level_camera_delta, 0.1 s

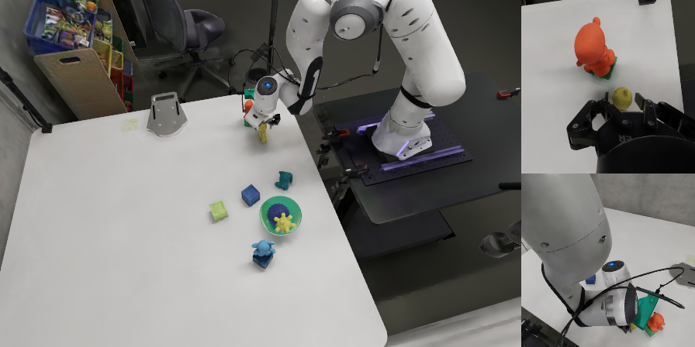R 15 991 880, -3 95 31, 100 0 10, 64. Camera 1040, 0 84 54, 100 0 0

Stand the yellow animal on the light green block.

R502499500500500500501
